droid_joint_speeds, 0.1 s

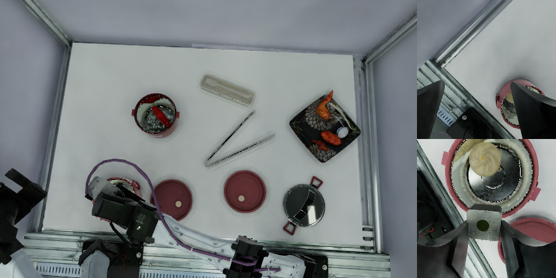R joints 72 140 135 -52 -3 14, 152 253 125, 12 55 -82, 88 -45 -17, 42. L joints 46 61 72 -62 0 0, 170 488 256, 44 46 -77, 72 -69 0, 89. Camera 197 -1 1009, 21 1 -98, 6 -100 0

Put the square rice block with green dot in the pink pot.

[0.04, 0.11, 0.02, 0.10, 0.04, 0.03, 1.00, 0.00, 0.00, 0.00, 0.00, 0.00, 0.00, 0.00]
